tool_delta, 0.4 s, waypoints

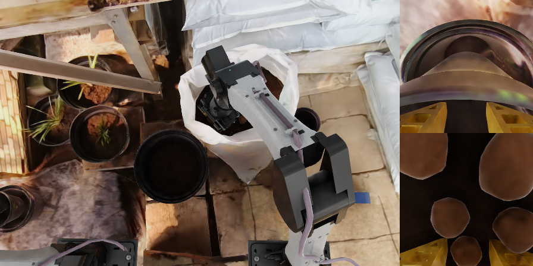R 33 698 202, -19 98 -6, 64 8 -76, 34. L -608 803 -52, 0 100 -1, 79 1 62, 33. Camera 881, -1 97 22, 100 1 0

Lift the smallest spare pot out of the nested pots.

R501498498501500500499 L502500440500500500514
